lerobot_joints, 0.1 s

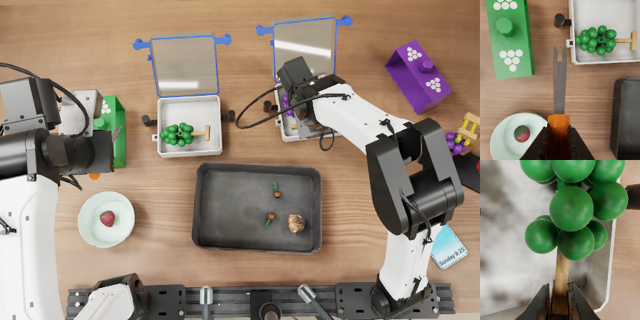R joints 23 118 78 -45 25 15, 383 -164 39, 22 -37 -90, 8 -92 39, 11. L joints 11 71 70 -69 11 10, 261 275 231, 36 -12 -92, -2 -99 12, 15. Camera 28 34 902, 30 0 -95, -2 -100 -1
{"right_j1.pos": 23.2, "right_j2.pos": 118.4, "right_j3.pos": 77.5, "right_j4.pos": -45.2, "right_j5.pos": 25.3, "right_j6.pos": 14.9, "right_grip.pos": 12, "left_j1.pos": 10.6, "left_j2.pos": 70.7, "left_j3.pos": 69.9, "left_j4.pos": -69.2, "left_j5.pos": 10.6, "left_j6.pos": 9.8, "left_grip.pos": 15}

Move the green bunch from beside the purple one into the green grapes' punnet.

{"right_j1.pos": 23.2, "right_j2.pos": 115.5, "right_j3.pos": 80.9, "right_j4.pos": -49.2, "right_j5.pos": 24.8, "right_j6.pos": 14.9, "right_grip.pos": 10, "left_j1.pos": 10.6, "left_j2.pos": 70.7, "left_j3.pos": 69.9, "left_j4.pos": -69.2, "left_j5.pos": 10.6, "left_j6.pos": 9.8, "left_grip.pos": 0}
